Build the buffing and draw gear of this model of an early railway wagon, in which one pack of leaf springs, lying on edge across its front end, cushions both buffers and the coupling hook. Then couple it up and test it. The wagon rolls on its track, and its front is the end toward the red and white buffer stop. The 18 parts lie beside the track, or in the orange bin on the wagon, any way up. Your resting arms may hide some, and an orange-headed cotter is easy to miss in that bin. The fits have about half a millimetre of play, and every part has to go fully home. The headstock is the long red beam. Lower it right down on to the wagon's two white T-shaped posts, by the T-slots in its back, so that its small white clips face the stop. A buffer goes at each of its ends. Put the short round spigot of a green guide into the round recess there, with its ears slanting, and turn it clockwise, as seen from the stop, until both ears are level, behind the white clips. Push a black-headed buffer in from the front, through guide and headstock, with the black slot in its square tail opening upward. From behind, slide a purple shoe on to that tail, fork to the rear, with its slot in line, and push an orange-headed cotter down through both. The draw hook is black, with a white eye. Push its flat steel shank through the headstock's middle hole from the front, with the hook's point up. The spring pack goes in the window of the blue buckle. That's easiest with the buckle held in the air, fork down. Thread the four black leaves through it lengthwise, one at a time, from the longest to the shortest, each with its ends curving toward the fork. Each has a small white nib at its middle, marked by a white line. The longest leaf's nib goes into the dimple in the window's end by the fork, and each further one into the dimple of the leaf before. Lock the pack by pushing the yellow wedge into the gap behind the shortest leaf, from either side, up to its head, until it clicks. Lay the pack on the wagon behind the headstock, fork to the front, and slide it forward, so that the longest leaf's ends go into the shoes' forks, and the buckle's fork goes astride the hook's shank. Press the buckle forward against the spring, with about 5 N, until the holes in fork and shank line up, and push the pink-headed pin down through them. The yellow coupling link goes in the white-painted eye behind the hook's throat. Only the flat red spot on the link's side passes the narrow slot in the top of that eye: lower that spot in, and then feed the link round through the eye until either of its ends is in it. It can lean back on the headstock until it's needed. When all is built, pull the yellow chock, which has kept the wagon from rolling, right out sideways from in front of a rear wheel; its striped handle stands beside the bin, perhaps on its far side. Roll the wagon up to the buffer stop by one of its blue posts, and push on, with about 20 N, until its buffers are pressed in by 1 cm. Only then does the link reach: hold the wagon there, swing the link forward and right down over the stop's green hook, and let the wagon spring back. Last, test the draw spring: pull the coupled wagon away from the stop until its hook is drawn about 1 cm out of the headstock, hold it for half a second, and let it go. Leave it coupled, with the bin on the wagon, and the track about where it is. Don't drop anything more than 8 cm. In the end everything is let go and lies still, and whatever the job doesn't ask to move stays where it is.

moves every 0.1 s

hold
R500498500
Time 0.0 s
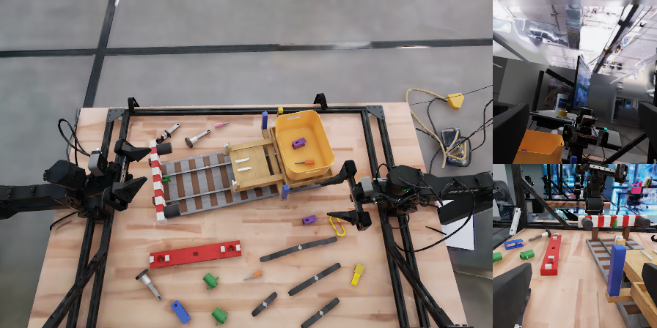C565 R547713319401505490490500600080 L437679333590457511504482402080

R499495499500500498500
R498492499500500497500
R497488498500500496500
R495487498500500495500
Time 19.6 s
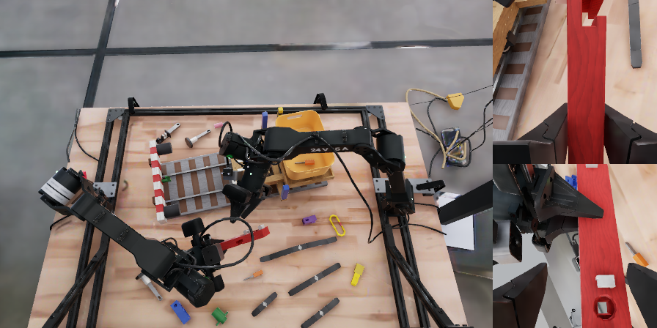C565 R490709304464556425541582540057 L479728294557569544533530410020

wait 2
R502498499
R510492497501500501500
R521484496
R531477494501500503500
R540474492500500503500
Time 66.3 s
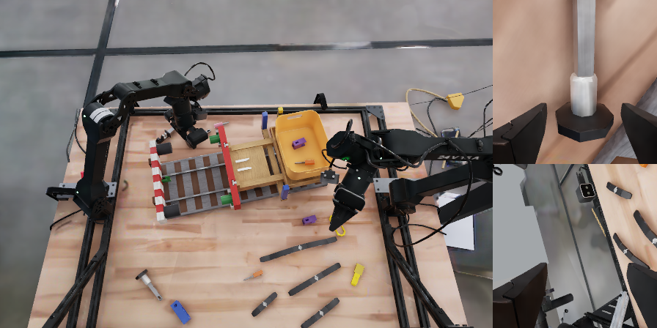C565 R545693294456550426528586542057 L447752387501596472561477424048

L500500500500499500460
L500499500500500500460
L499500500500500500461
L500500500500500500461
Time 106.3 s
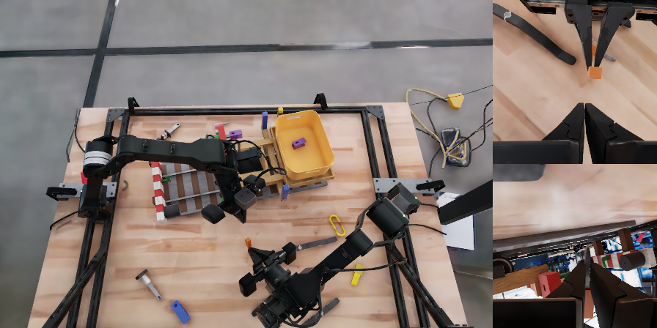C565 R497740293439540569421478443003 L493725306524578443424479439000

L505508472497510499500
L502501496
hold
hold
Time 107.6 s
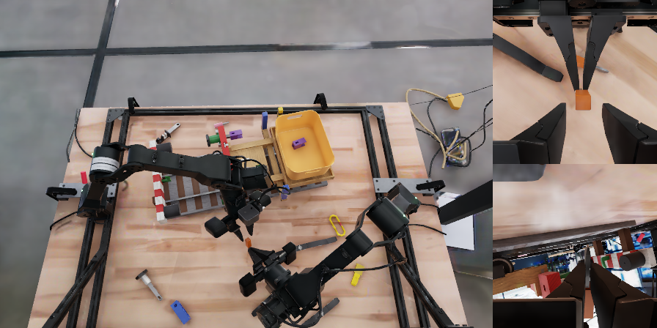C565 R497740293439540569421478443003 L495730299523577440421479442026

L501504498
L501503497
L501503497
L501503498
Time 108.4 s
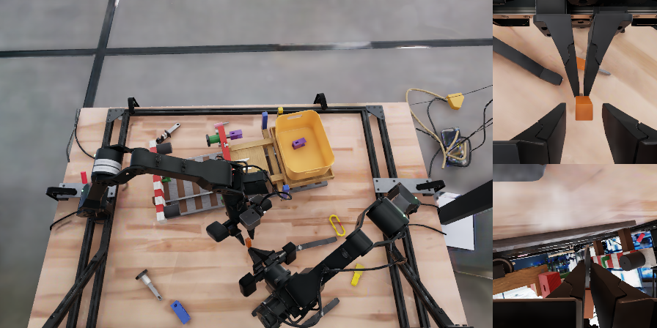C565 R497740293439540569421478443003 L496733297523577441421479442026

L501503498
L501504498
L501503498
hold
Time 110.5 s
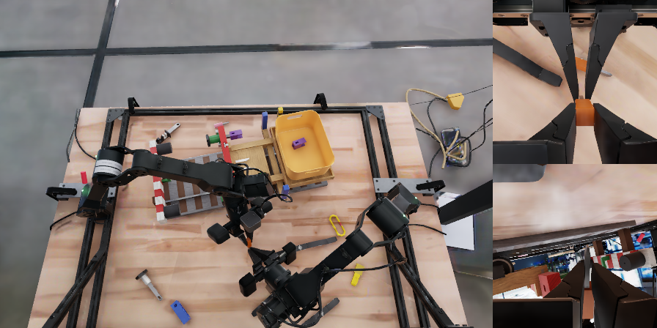C565 R497740293439540569421477443010 L496734296523577441421479442012

R500501500500500500512
hold
hold
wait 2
R505497494
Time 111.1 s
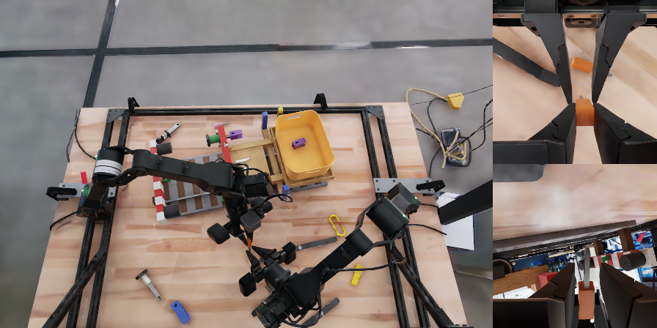C565 R497740293439539569421477443017 L496734296523577441421479442012

R509494490
R510494489
R505497494
R504497496
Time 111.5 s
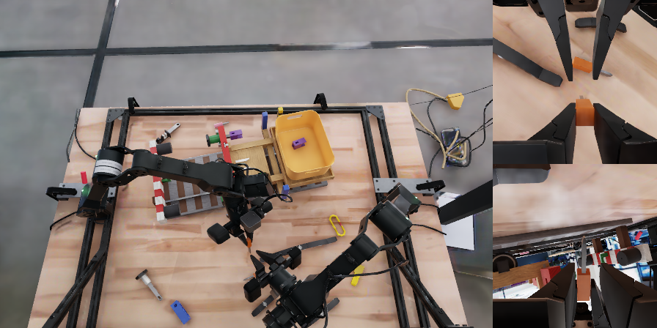C565 R500738290439539569421477443017 L496734296523577441421479442012

R505498495
R505498495
R504498496
R503498497
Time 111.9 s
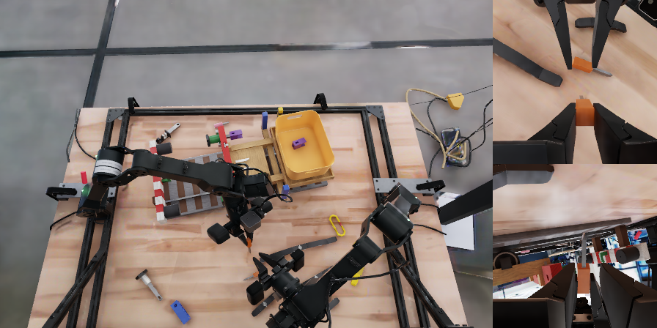C565 R502737288439539569421477443017 L496734296523577441421479442012

R503498496
R503498496
R503498496
R502499498
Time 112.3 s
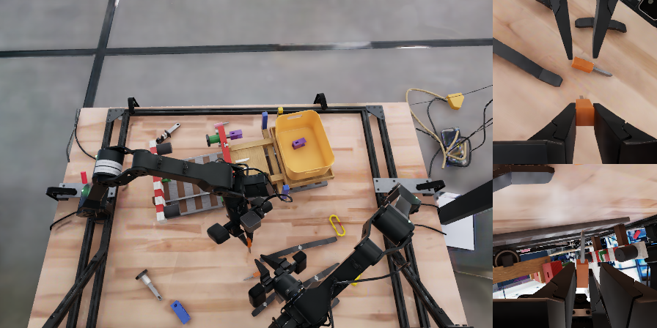C565 R503736286439539569421477443017 L496734296523577441421479442012

hold
hold
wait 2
L505490508502497499490
L515463529505489496490
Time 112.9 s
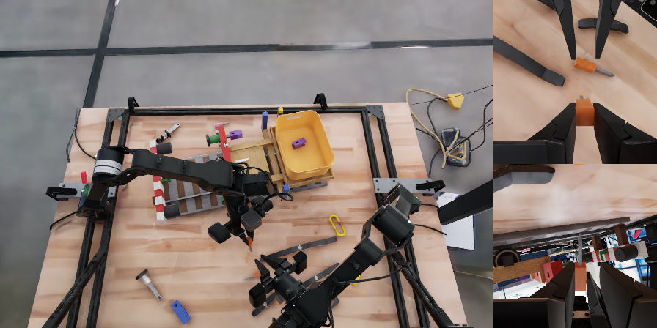C565 R503736286439539569421477443017 L498731299526578443423481439012

L523429557509478492490
L518405575511470490490
L504399579510468490490
L490411569508472491490
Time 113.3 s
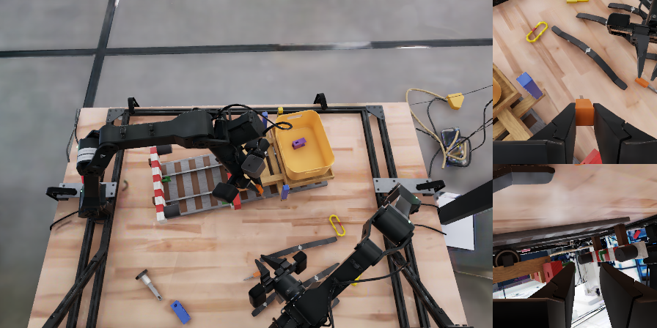C565 R503736286439539569421477443017 L503696327553579470451500413012

L487441545505481493490
L492476518502492497490
L498497503
hold
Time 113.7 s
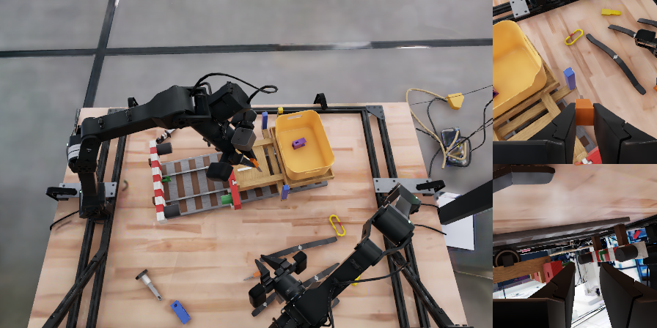C565 R503736286439539569421477443017 L501685335560577479461505408012

hold
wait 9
L500509515500494504490
L497533553500481515490
L486557594500467527490
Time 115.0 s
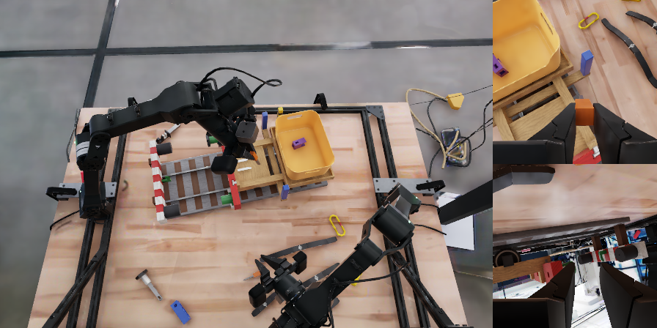C565 R503736286439539569421477443017 L500693348552585488476501403012

L468569614500460533490
L456562602500463531490
L463541567500475521490
L483517527500489509490
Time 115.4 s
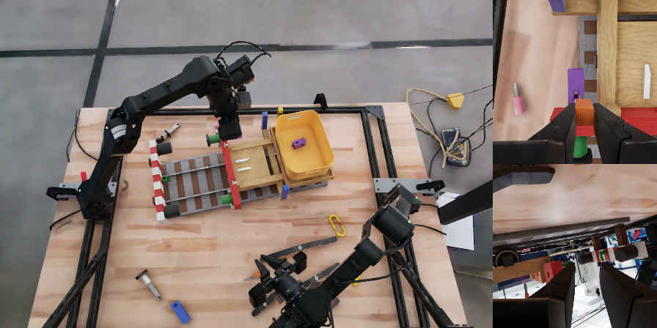C565 R503736286439539569421477443017 L486714382519598504519500402012

L498502504
hold
hold
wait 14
L499505500
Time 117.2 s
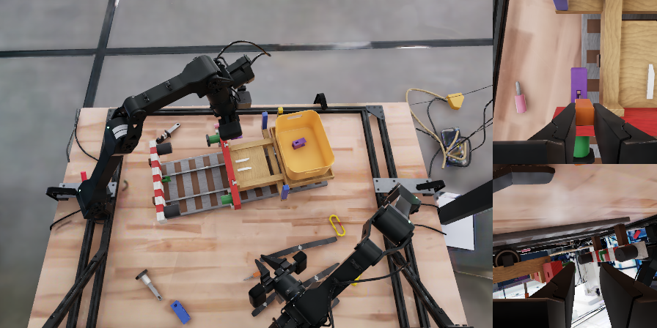C565 R503736286439539569421477443017 L486715382519598504520500402012

L498509501499500499490
L499508501
L500505501
L500504500
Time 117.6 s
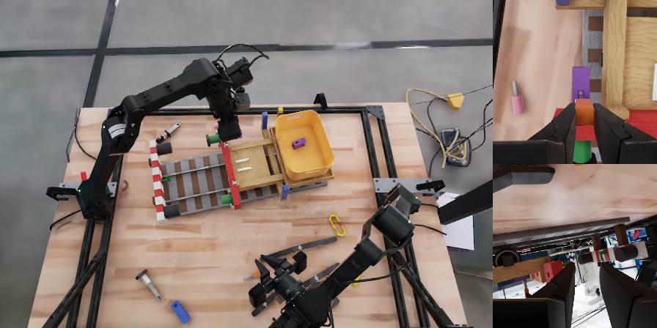C565 R503736286439539569421477443017 L485718383520598503520499402012

L500506500
L500507500
L500509500
L500506500
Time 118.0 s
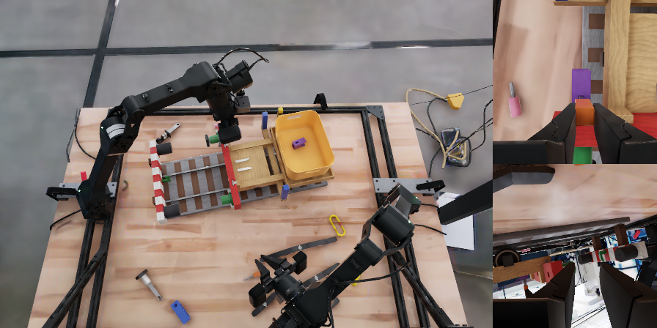C565 R503736286439539569421477443017 L485721382520598503520499402012

L500503500
L500503500
L500505500
L500504500
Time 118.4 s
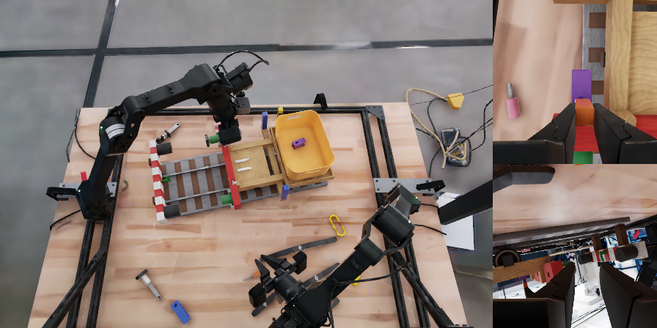C565 R503736286439539569421477443017 L485722382520598503520499402012

L500504500
L500504500
L500504500
L500504500
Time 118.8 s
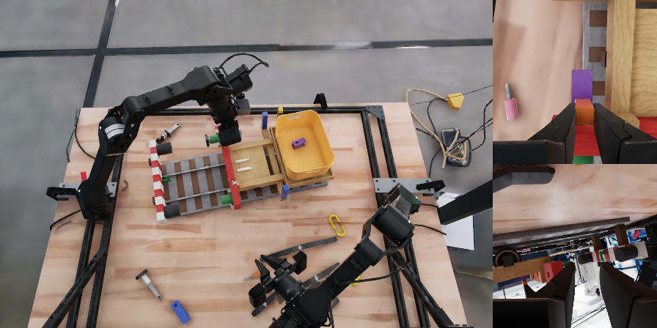C565 R503736286439539569421477443017 L485724382520598503520499402012

L500504500
L501504500
L501504500
L500504500
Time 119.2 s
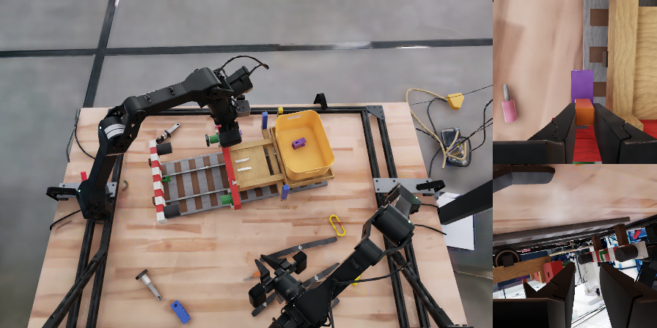C565 R503736286439539569421477443017 L485726382520598503520499402012

L500503500
hold
hold
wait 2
L500501500500500500514
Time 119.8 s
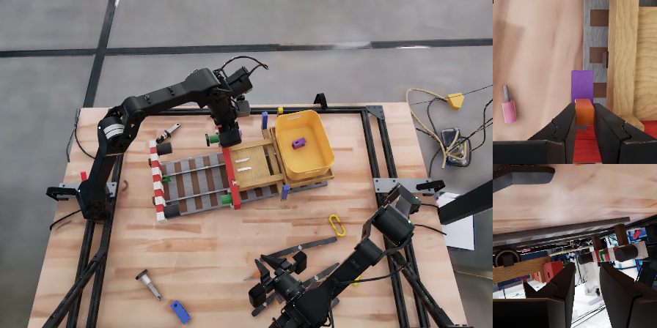C565 R503736286439539569421477443017 L485726382520598504520499402012

L500501500500500500514
L500501500500500500511
hold
hold
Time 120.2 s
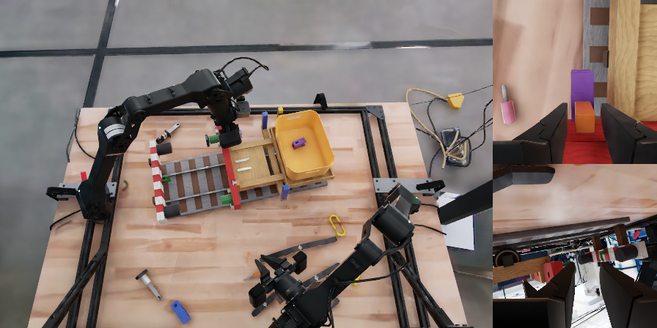C565 R503736286439539569421477443017 L485727382520598503520499402024

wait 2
L499493500
L498488499
L497486499
L496486499
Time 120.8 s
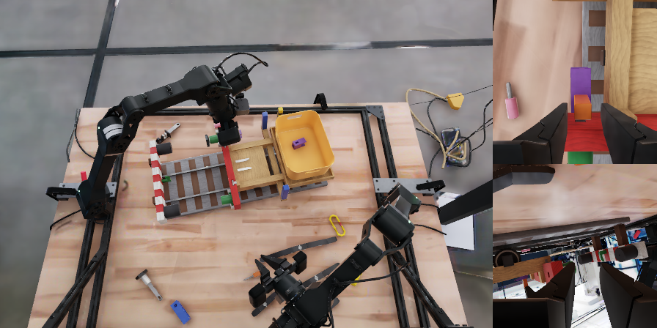C565 R503736286439539569421477443017 L485722382520598503520499402024

L496486500
L496486500
L498491500
L499497500
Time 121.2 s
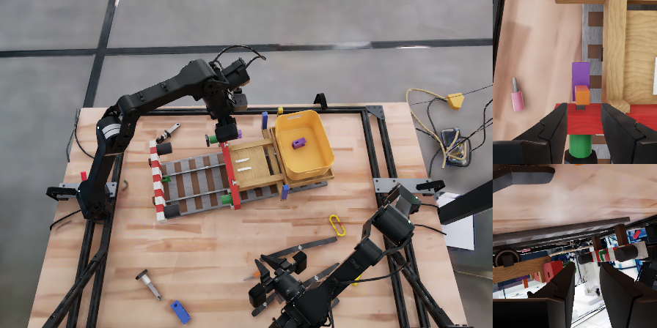C565 R503736286439539569421477443017 L484718382520598504520500402024

hold
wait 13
L501500498
L501500496501503500500
L502500491502506500500
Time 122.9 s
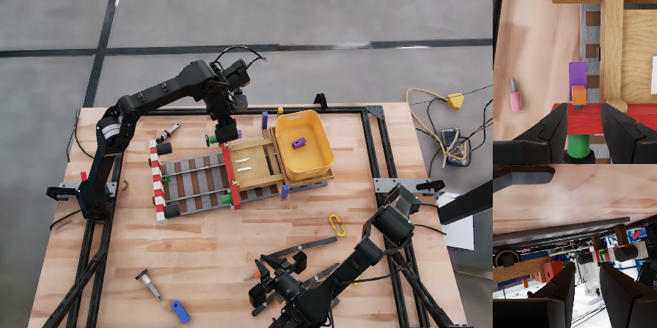C565 R503736286439539569421477443017 L484718381520598503518500402024

L503500486502510500500
L504498481503513500500
L504498477503517500500
L504498473504520500500
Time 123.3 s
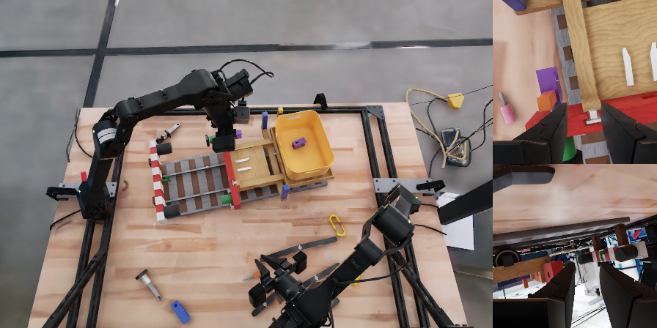C565 R503736286439539569421477443017 L485717373521598503497504400024

L504498469505523499500
L503499465505525500500
L502499462506527500500
L501499459506529499500
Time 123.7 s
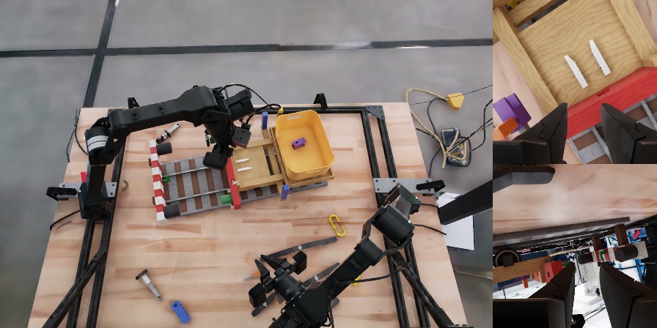C565 R503736286439539569421477443017 L486717358522598502462510408024

L498500456507532499500
L496500455507534499500
L493501453508535499500
L490502453508536498500
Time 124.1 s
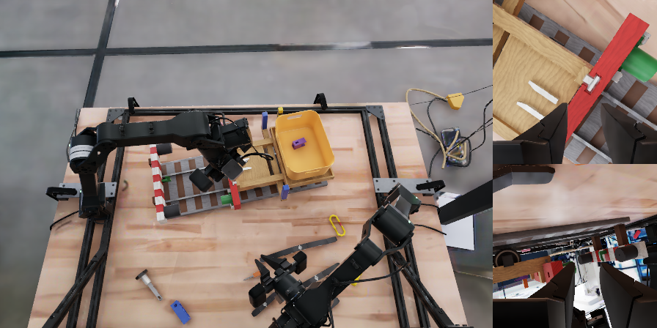C565 R503736286439539569421477443017 L484717340524597500425519437024

L487503452508537498500
L484504452508539498500
L481504452509540498500
L479506454509540497500
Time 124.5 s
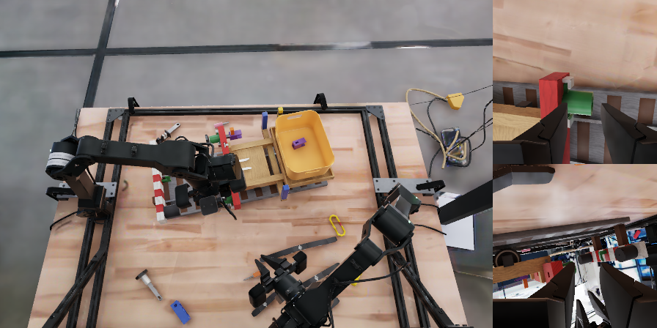C565 R503736286439539569421477443017 L477719320526596496404526488024

L476507456509541497500
L473508458509541497500
L470508459509541496500
L468509462509541495500
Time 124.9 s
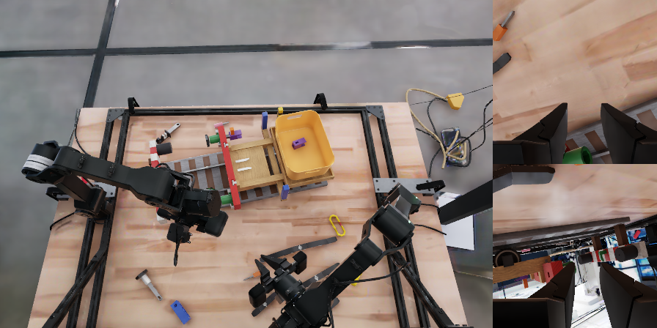C565 R503736286439539569421477443017 L465722304528596491415528545024

L467510465509541495500
L466511469509540495500
L465512472508539495500
L465513475508539494500
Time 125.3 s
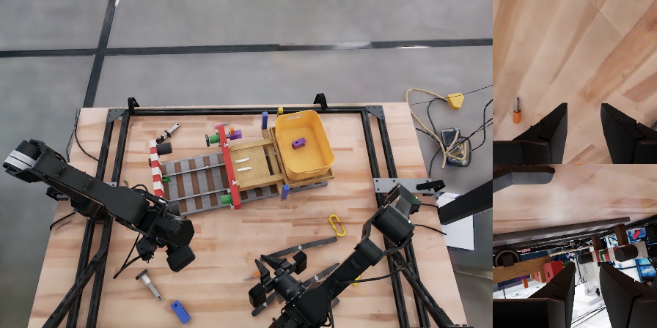C565 R503736286439539569421477443017 L451726292528595486455526586024

L465513478508538494500
L466512481508537494500
L467513484507535494500
L468514487506534494500
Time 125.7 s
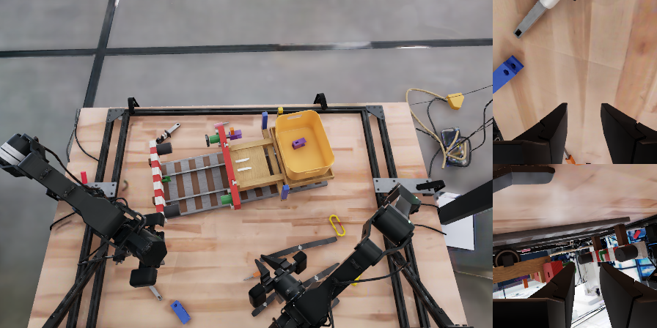C565 R503736286439539569421477443017 L437732285527594481506518598024

L469514490506532494500
L471512491506530494500
L474512493505528494500
L477511495504526494500
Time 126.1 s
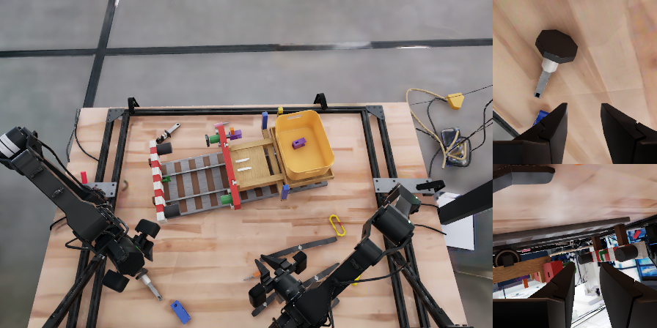C565 R503736286439539569421477443017 L426737282525594477546509588024

L478511497504523495500
L481509497504521496500
L484508498503518496500
L487507499502515496500
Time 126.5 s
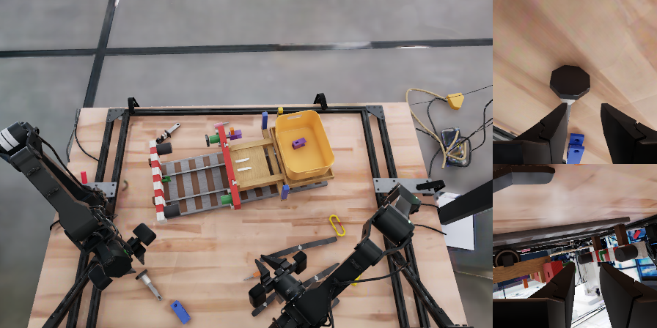C565 R503736286439539569421477443017 L418740282524594474569502572024

L489506499502512497500
L492504499501508498500
L496502500501505499500
hold
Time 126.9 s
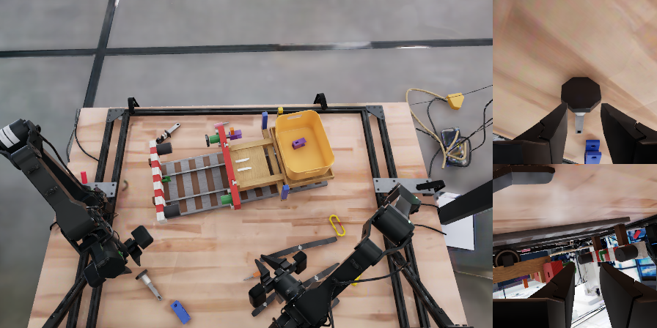C565 R503736286439539569421477443017 L416742281523593473576500565024

hold
hold
hold
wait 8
L501503499499499500518
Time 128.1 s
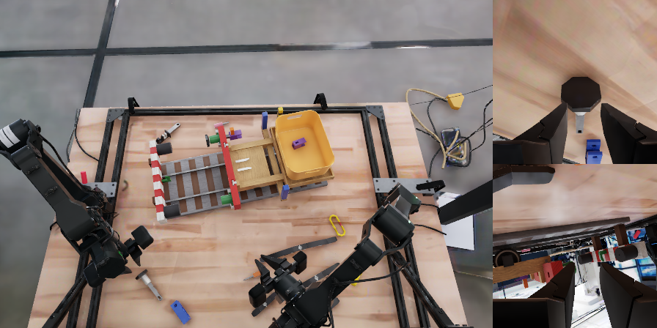C565 R503736286439539569421477443017 L416742281523593473576500564027

L502506497499500500518
L503509496500500500524
L504511495500500500515
L504514496500500500509
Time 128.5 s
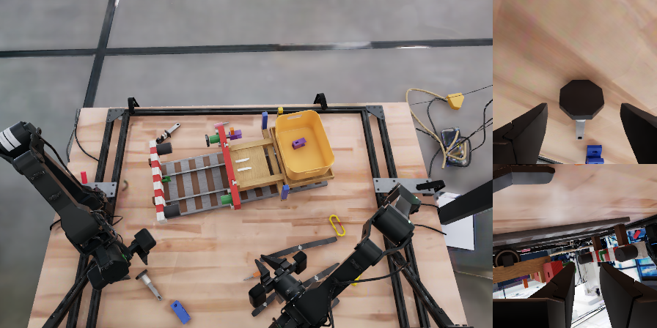C565 R503736286439539569421477443017 L417746280523593473576500565054

L504513496
L503512496
L502507497
L501505498
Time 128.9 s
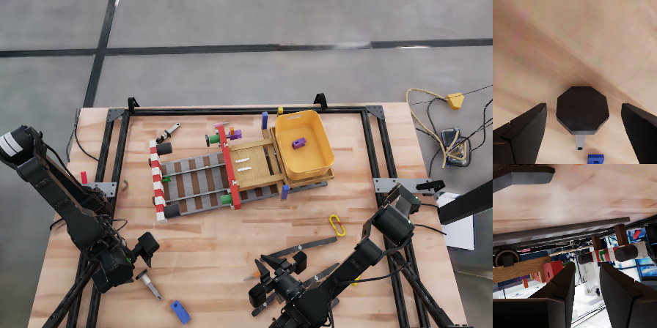C565 R503736286439539569421477443017 L418750279524593473576500565054

L501505499
L501504500
hold
hold
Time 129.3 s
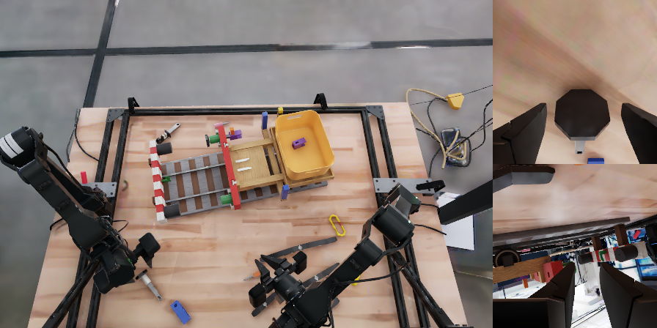C565 R503736286439539569421477443017 L419751279524593473576500565054

hold
L500500500500500500460
L500500500500500500460
L500500500500500500460
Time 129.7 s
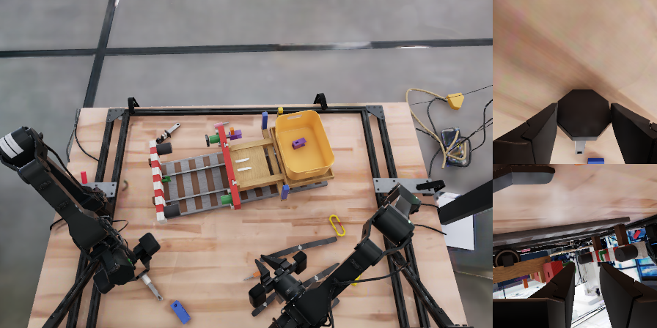C565 R503736286439539569421477443017 L419751279524593473576500565038

L500500500500500500464
L500500500500500500464
L500500500500500500464
L500497500
L500495500
